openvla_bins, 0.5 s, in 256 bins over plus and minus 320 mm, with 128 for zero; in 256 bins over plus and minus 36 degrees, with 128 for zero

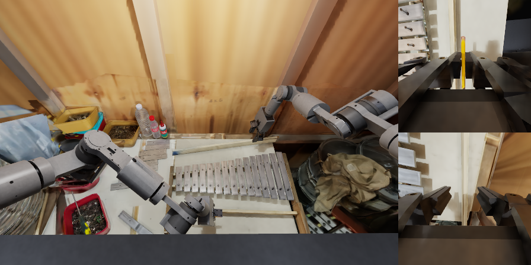R 304 18 1068, -10 53 84, -15 -85 51, 49. L 57 358 810, 21 48 85, -3 87 -49, 6. Base. Camera 970, 0 -59 -80

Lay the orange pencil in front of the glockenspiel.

128 128 128 128 128 128 169 122 142 123 106 117 136 0 128 128 128
